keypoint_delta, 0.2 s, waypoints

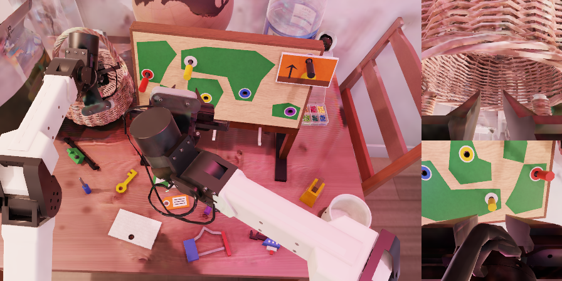R -32 522 421, 7 23 97, -99 -10 9, 38. L -297 719 621, -23 76 61, -91 5 -40, 25. Camera 849, 3 85 52, 100 -3 0

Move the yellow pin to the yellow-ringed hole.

R497502508505501499505502501 L500500500496500498504500502
